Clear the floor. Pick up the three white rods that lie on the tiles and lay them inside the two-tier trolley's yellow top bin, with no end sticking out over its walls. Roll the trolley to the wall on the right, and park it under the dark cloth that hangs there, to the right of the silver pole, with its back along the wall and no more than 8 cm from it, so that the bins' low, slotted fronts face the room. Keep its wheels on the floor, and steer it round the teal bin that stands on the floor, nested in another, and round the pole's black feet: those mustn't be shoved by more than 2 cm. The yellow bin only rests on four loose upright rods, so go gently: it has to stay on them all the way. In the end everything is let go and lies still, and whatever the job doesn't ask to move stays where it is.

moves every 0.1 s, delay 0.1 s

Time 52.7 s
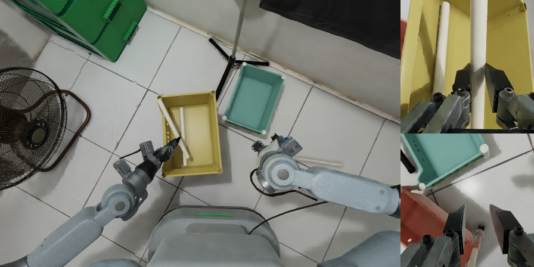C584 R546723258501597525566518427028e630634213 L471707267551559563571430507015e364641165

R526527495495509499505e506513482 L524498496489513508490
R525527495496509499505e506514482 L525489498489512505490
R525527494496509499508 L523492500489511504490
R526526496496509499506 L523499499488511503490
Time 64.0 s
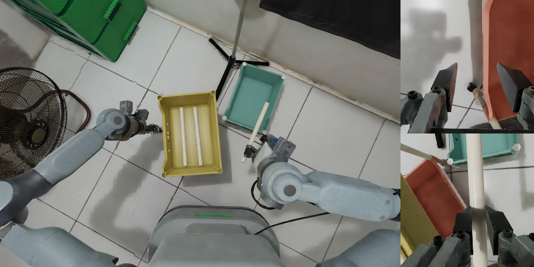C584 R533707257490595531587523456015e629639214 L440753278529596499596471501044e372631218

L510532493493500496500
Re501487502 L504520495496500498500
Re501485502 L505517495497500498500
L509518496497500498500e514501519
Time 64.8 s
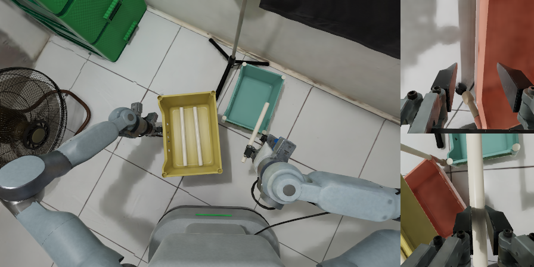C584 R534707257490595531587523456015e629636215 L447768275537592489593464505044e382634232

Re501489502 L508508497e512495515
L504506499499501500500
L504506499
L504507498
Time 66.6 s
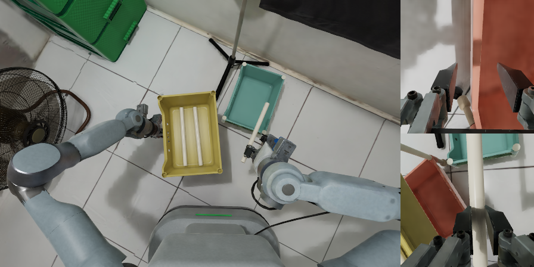C584 R533707257490595531587523457015e629632217 L452774274538592488593463506044e390633240

R469484501503492499500 L509526494
R468483501503492499500 L508524495
R467484501504491499500 L507519497500500500494e515508510
R467485501505491499500 L505515497500500500494e515505510
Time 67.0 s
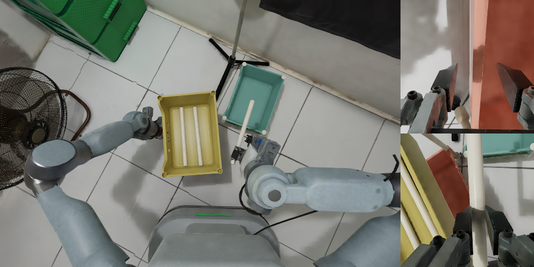C584 R521701257488594533592523467015e620630229 L456783273539591487592461506043e394639242

R467488501505490498500e470483532 L499509498500501501487
R466490501505489498500e468479531 L498503499500500500487
R466496501504489497500 L499501499500500500487
R465501500503490497500 L499502498500500500487e506495506
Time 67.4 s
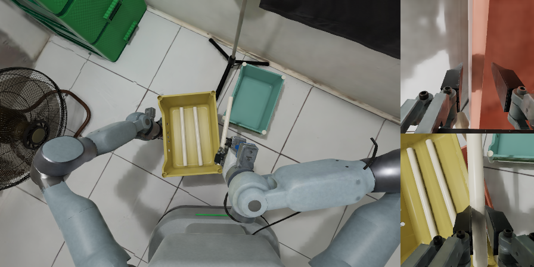C584 R507696256485592537596523483015e607625242 L457785273539591487592461505029e397640245

R465505500501490496500 L498502498500500500487e508494507
R466507499500491495500e458486524 L497500499500501501487
R468510500499493495500e458485521 L499500500500500500489
R469512502499493495500 L501499500500500500491
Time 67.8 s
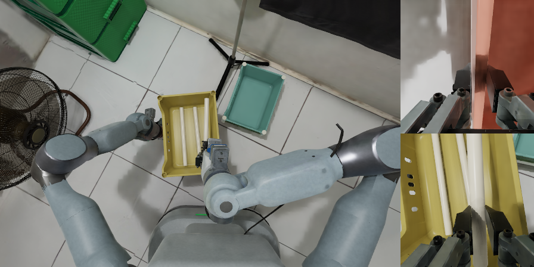C584 R492698255485592536598517497015e590623252 L457786272539591487592461505013e399639246

R474521501498495496500 L500500499500500500494
R477527500498496497500 L500500499500500500495
R485533499498497497500 L501500499500500500495e508495506
R489534500498498498500 L501500499500500500495e508495507
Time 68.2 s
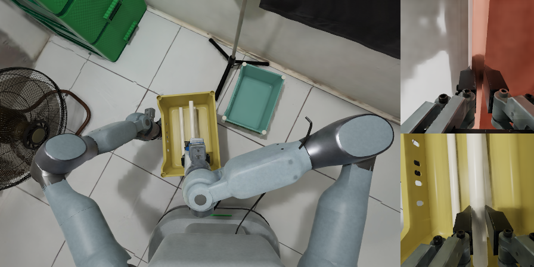C584 R482707255487594533599512504015e577624257 L457786272539591487592461505008e399638247

R495522499 L500500499500500500504
R497519500
R497521500e493507501
R499523498e493508501
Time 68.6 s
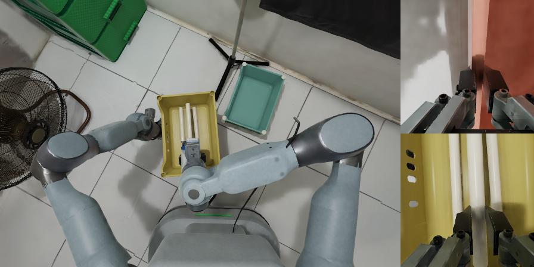C584 R479717255488594532599511506015e573629258 L457786272539591487592461505008e401637248

R499513500
R499511500 Le507497505
R498511500 Le507497505
R499511499
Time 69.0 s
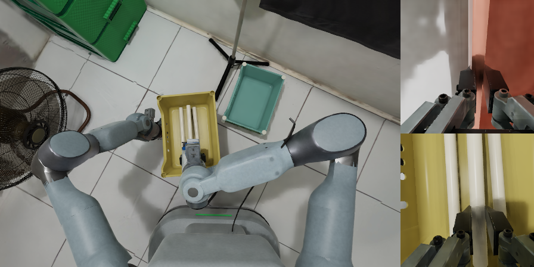C584 R479723255488594531599511506015e572631258 L457786272539591487592461506009e402637249

R499509500
R499508500
R499508500
R499508500
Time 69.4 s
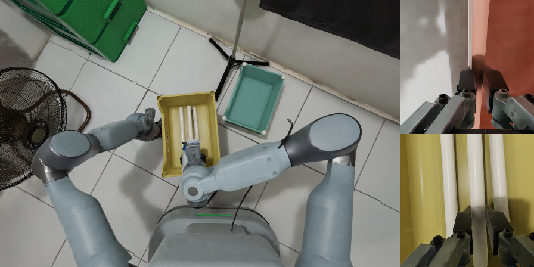C584 R479726255488594531599511506015e571633258 L457786272539591487592461506009e402636249

R499508500
R499505499500499499515
R499502499500499499515
R499500500500500500511
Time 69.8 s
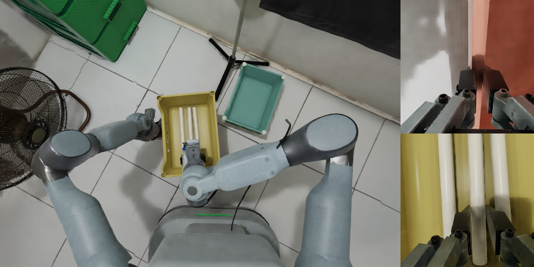C584 R479728255488594531599511506022e571634258 L457786272539591487592461506009e402636249

hold
hold
hold
R502486500499502502500
R503471499499505503500
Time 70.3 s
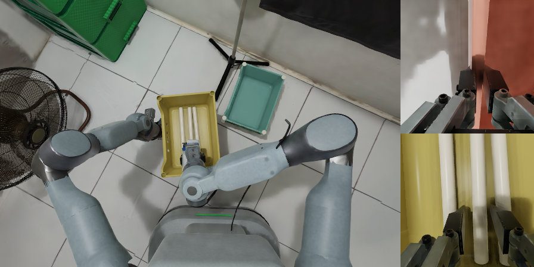C584 R479728255488594531599511505029e572633258 L457786272539591487592461506009e402636249

R505463502499508506500
R506464503498510509500
R507474503498509507500
R508476503497510508500
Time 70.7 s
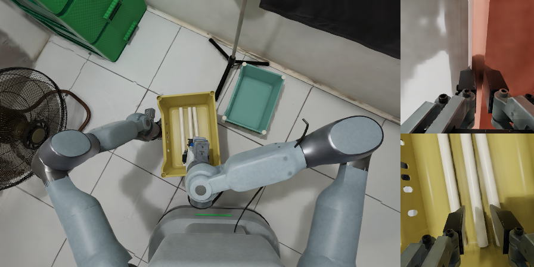C584 R481715256484594530598519492029e581631256 L457786272539591487592461506009e402636249

R512474505496513510500e535510485
R514474509497515512500e539516481
R514478506496515512500
R516480506496515511500
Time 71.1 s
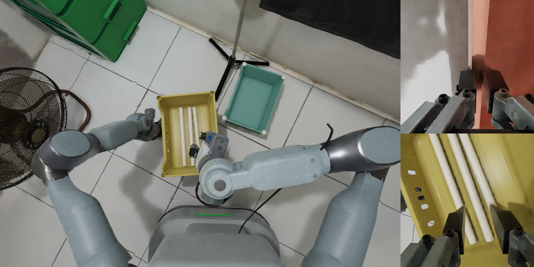C584 R487705259476593529591532472029e594634250 L457786272539591487592461506009e402636249

R516481508497515511500 L501500499
R518483508496514511500e532526471 L502500497500498500500
R521485508496514511500e531531467 L503500495500497500500
R524488508496516511500 L503500492499496500500
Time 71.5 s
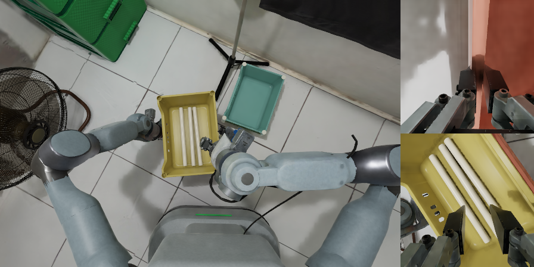C584 R495697263469590530576543451029e608640239 L457786272539591488592461507008e402636249

R525488509496516511500 L504499491499495500500
R528491509497514510500e526523460 L505499488500494500500
R531493510497514508500e523527458 L506499486500494500500
R532498506496513507500 L508499485499493499500
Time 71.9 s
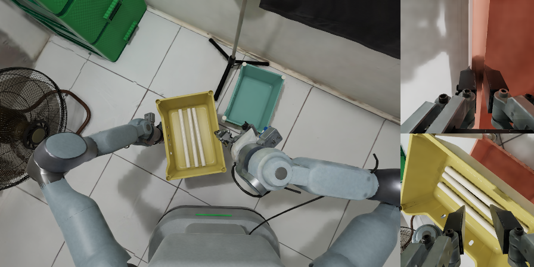C584 R506693268463587534556550434029e620648224 L458786269540591491591462514008e399636247

R533499507497511506500 L510499484499492499500e480509484
R534502507498509504500e516512461 L511499483500491499500e477512480
R533503506498508503500e512515463 L513499482500491499500
R533506503498507502500 L514499482499492499500
